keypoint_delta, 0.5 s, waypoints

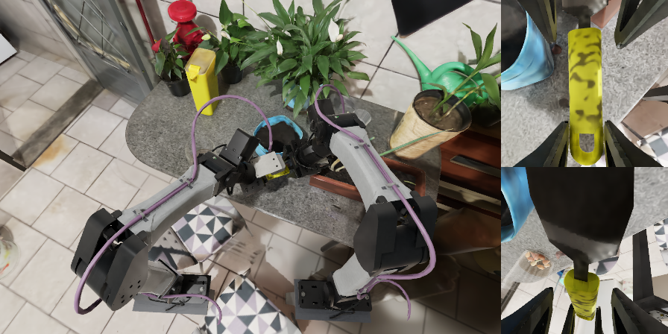R 117 659 340, -44 90 5, 33 21 -92, 45. L 43 670 314, 51 81 28, 36 9 -93, 27. Camera 832, 1 89 46, 100 -1 0

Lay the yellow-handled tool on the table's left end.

R519472493502501501506503503 L498498500496497513508500485
